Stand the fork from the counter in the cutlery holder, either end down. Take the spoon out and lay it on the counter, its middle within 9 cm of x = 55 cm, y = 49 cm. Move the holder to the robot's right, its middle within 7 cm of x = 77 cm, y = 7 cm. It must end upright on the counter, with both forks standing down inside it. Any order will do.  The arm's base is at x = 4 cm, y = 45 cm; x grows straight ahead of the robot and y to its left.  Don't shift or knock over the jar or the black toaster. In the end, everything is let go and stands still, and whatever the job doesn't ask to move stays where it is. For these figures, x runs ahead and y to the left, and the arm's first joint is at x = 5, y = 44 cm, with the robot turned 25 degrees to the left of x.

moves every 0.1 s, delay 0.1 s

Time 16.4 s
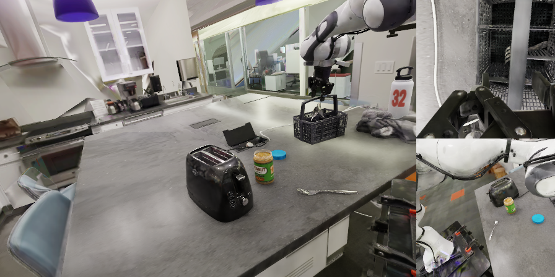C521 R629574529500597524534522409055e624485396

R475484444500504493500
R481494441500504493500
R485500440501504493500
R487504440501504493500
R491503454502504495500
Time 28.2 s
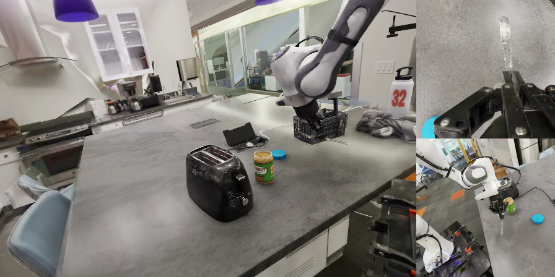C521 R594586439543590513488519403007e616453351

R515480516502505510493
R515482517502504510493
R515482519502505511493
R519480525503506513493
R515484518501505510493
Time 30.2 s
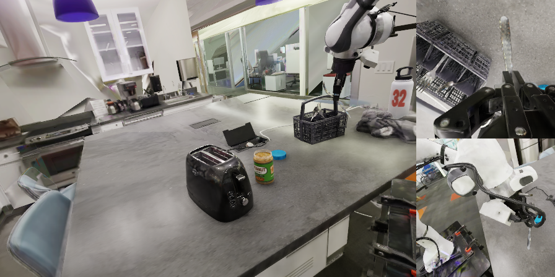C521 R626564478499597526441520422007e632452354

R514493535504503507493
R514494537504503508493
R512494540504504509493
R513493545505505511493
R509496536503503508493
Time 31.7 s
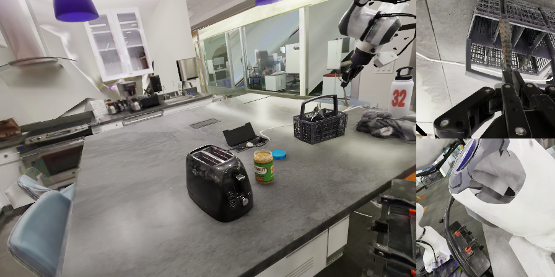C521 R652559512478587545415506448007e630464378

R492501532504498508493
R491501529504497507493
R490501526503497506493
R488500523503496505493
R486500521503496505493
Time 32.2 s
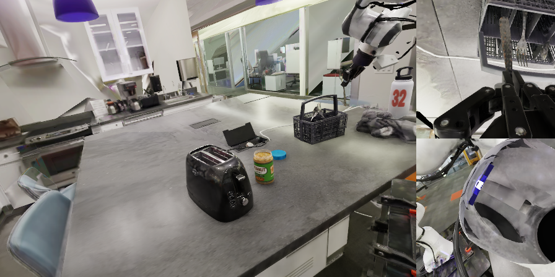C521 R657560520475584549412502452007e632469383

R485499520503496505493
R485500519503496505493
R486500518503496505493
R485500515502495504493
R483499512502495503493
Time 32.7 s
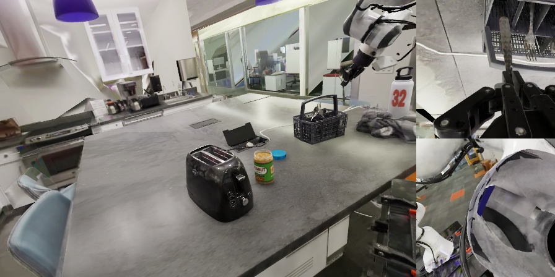C521 R658560523474582551411500455007e633471386

R481499511502494503493
R480498510502494503493
R480498509502494503493
R480499508502494503493
R484499507501495502493
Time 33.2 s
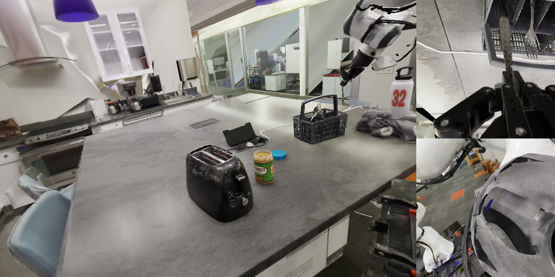C521 R657560525472581551411499454007e633472387

R489500505501497501493
R495500503
R498500501
hold
hold
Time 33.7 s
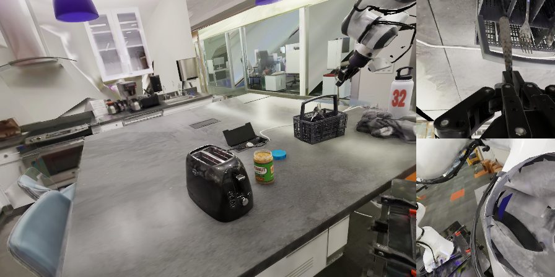C521 R654560527469580551413498451007e632473388

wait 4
R501500498
R501500498
R501500498
hold
R500501498
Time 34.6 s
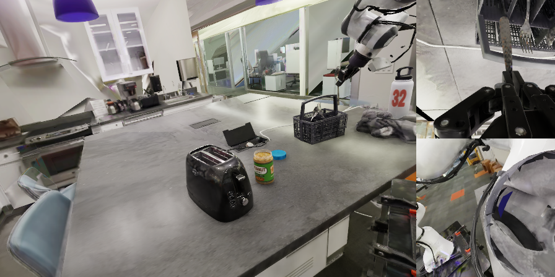C521 R654560527469580551413498451007e632473388

R499501498
R499501498
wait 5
R500513499
R499528499
R500542499
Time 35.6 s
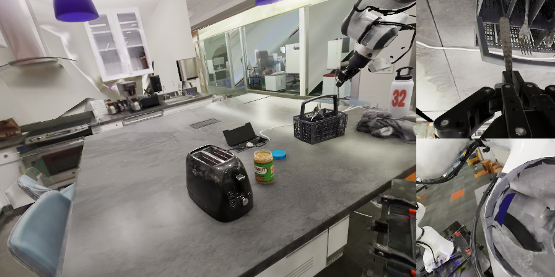C521 R654562526469580551413497451007e632473388

R500538502
R501543504
R503545505
R504547506
R505540506
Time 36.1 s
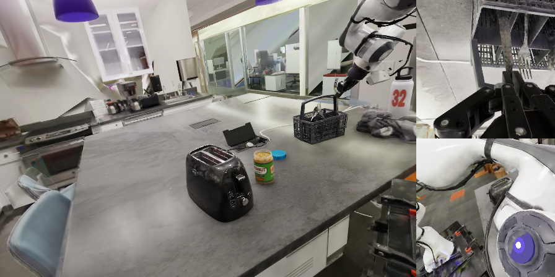C521 R652575524469581550412496452007e631477391

R505536506
R504530507
R504526508
R504524509
R504521509
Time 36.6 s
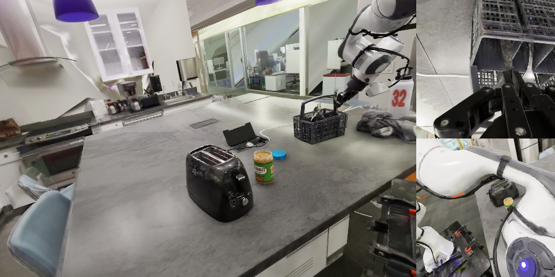C521 R652587523469581550412496452007e631481395

R505518510
R505515511
R505514511
R504514511
R504515511
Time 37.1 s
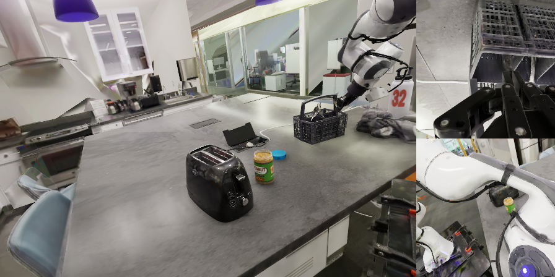C521 R652592522469581550412497452007e632483396

R504512511
R504509512
R505507512
R505505511
R505505511
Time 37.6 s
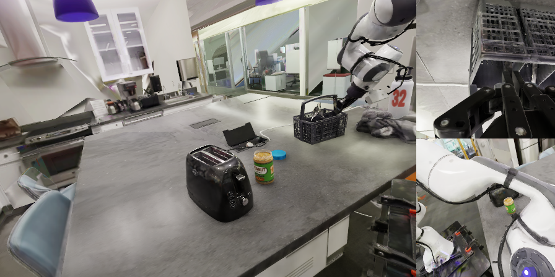C521 R652594523469581550413497452007e632484397

R504505511502499499523
R504505509502499499523
R503504507501499500523
R501503504500499500513
R500501501500500500505
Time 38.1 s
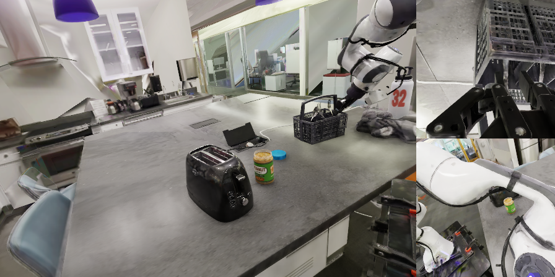C521 R653595525469580551413498451028e633486398

hold
R498499498
R499499498
R499499498
R499499498
R499499498
R499499498
R499499498
R499499498
R499499498
R499499498
R499499498
R499499498
R500499498
R500499498
R501499498
R501499498
R501499498
R501499498
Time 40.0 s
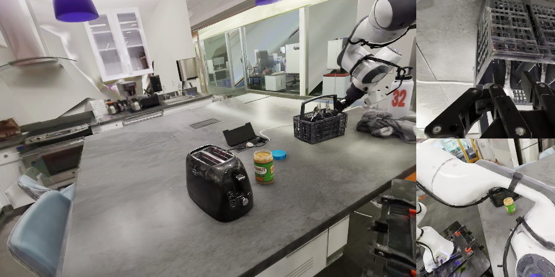C521 R653595526469580551413498451030e633487399

hold
hold
hold
R499486491500500501500
R498471482500500502500
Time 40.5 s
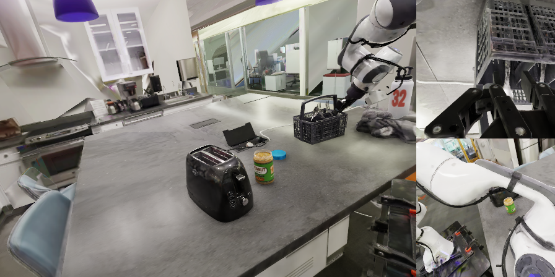C521 R653595525469580551413498451030e633486398

R484462478499502507500
R470458475498503511500
R458467480498504514500
R455479485497503513500
R459489490498503512500
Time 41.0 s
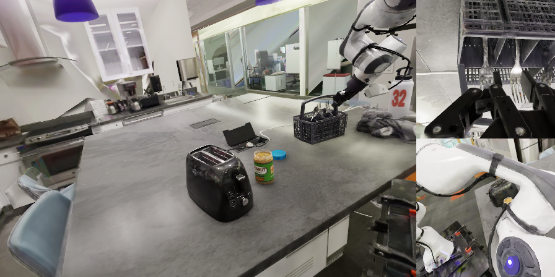C521 R647583520465578552412490454030e632477391

R468496495498502509500
R476500499499502508500
R481501503499502507500
R484501505500502507500
R486501506500502506500
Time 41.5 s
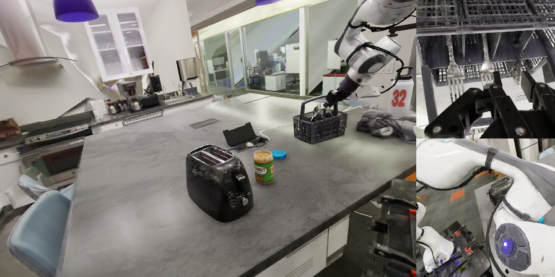C521 R636582517459576551412481457030e631474389

R487502506500502506500
R488502506500502505500
R489503507500501505500
R489503508500501505500
R492503508500501504500
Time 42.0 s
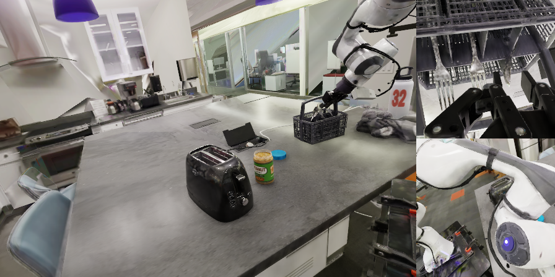C521 R632583518457574552412477459030e630474389

R495503507500501503500
R498503507
R499503507
R499503507
R499503507
R500503507
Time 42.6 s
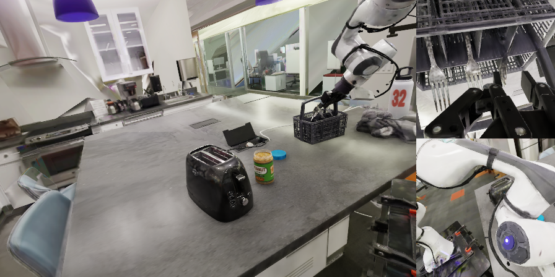C521 R630583518456573552412475460030e630474389

R500503507
R501502507
R501500506
R501499504
R500499502
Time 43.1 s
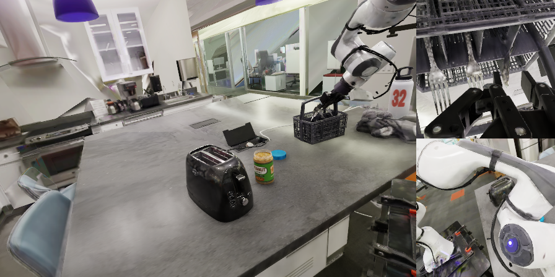C521 R630584519455573552412475460030e630476390

hold
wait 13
R496507504
R492512508
R489516511
R489517515
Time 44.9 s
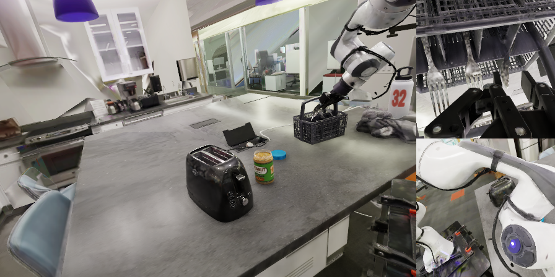C521 R629585520454572552412474459030e630477391

R491516516
R494513517
R496511516
R497509515
R497509515
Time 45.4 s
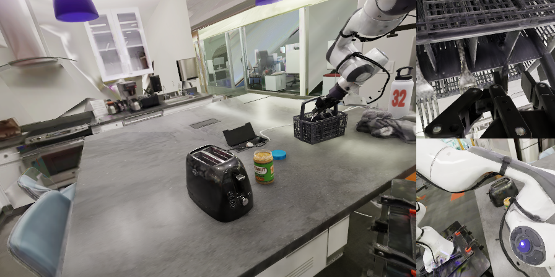C521 R625589522453572551413473459030e629480394

R497509514501502500500
R498508513
R499506511
R500504510
R501502509
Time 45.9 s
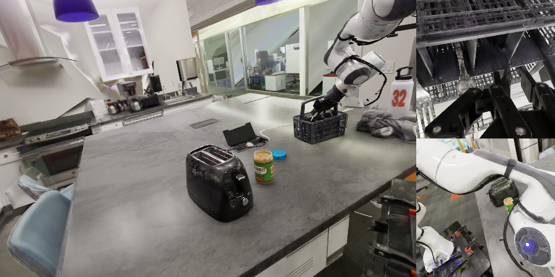C521 R624592524453572551413472459030e629483395

R502501508
R502501508501501499470
R502501507501501499470
R502502507501501499472
R501502505500501499482
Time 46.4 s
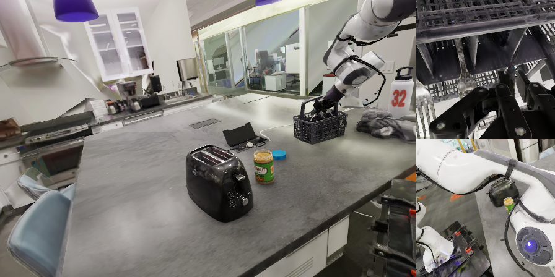C521 R624591525453572551413473459014e629483396

R501502503500501499491
R500501501500500499492
R500501500500500499492
hold
hold
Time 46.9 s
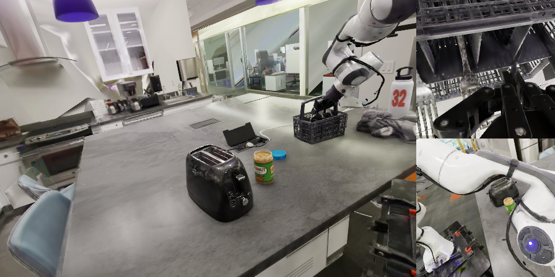C521 R624592526454572552412473460008e629484396

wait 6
R507490482503500501492
R514479466506500502492
R517456466505499502492
R516435469504499502492
R512416477503499502492
R505431480502498502492
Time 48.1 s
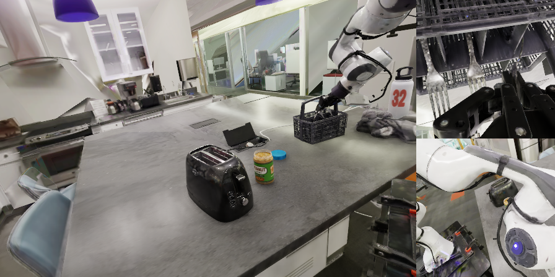C521 R629584523456570556412476460008e630478392

R503432480500498503492
R496440474497498502492
R491440470494497501492
R478454461490496498492
R468468453487495495492
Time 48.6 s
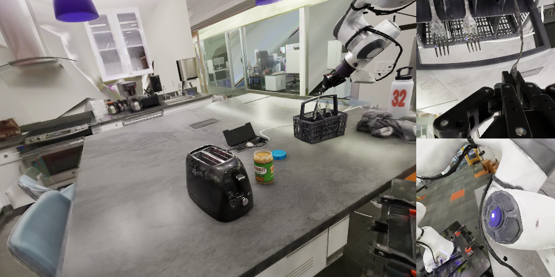C521 R631561521457571556411478459008e632468382

R468483453487496495492
R467496450485496494492
R470505449484496492492
R476507453485497493492
R474509453485496492492
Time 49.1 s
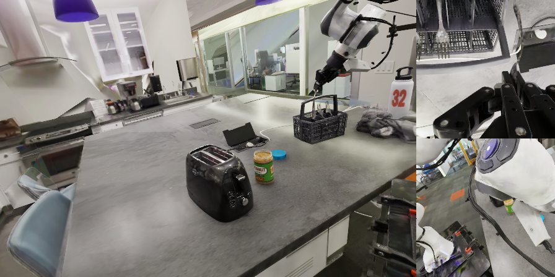C521 R619558510463583542411482457008e629462374

R474511452484496492492
R478510454485497493492
R477512454484497492492
R477514453483497491492
R480513456485497492492
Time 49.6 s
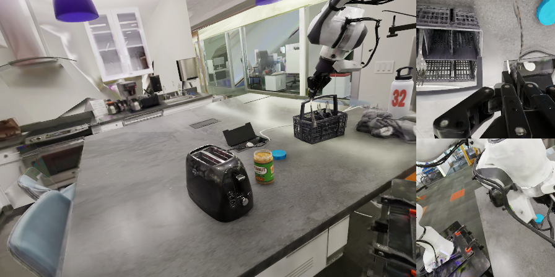C521 R609564499473593526412487455008e625460371

R480515457484497491492
R481518457484497490492
R485518461485498491492
R484521463484498490492
R483524464483498489492
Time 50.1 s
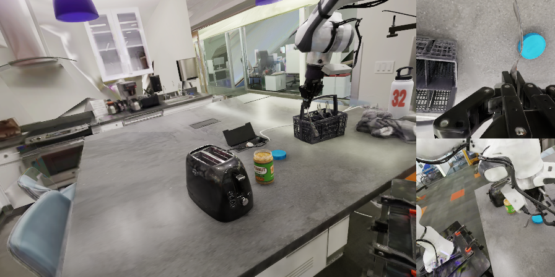C521 R599571487483598510413490452008e620461370

R486521469485498489492
R484523471485498488492
R484524471484498487492
R486522474485498488492
R485524474485498487492
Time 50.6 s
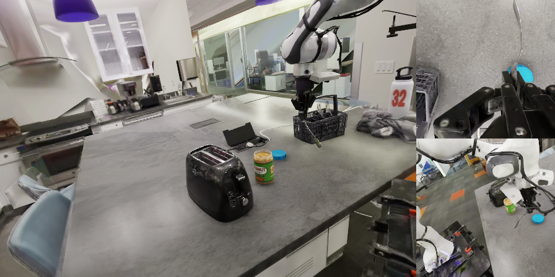C521 R591580475496600492414493449008e614465373

R485525474484497487492
R487523476485498488492
R486525476485498487492
R486526476484498486492
R488523478485498487492
